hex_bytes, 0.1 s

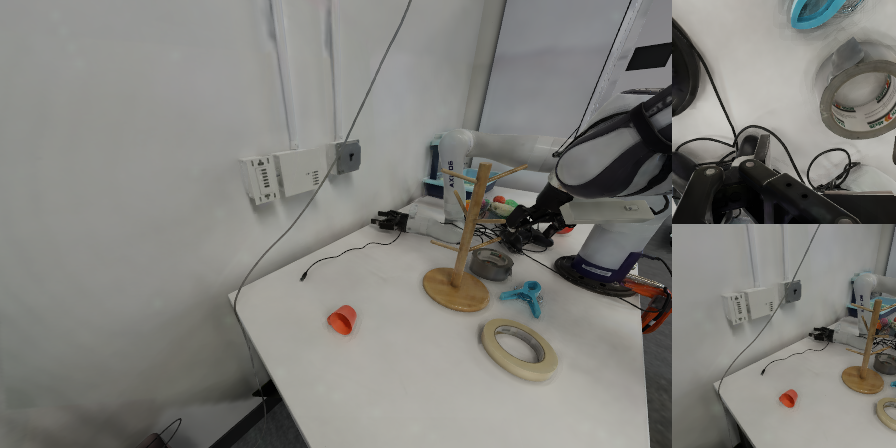R 499 320 496, 1 95 31, -100 -1 6, 87. Camera 454, -3 45 89, 100 6 0

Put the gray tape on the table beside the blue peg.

800800800800800800000
